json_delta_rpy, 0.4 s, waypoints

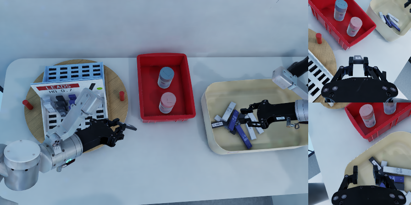R 523 -142 172, 12 72 -68, 86 -41 -29, 31. L 487 228 206, 47 -68 -57, -64 -70 31, 19. Camera 300 203 868, 35 -10 -93, -3 -99 10

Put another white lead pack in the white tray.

{"right": {"position": {"x": 31.8, "y": -66.5, "z": -27.0}, "rotation": {"roll": -12.9, "pitch": 0.3, "yaw": -16.0}}, "left": {"position": {"x": 5.6, "y": 99.3, "z": -0.8}, "rotation": {"roll": 13.4, "pitch": 2.7, "yaw": 25.0}, "grip": 0.10}}
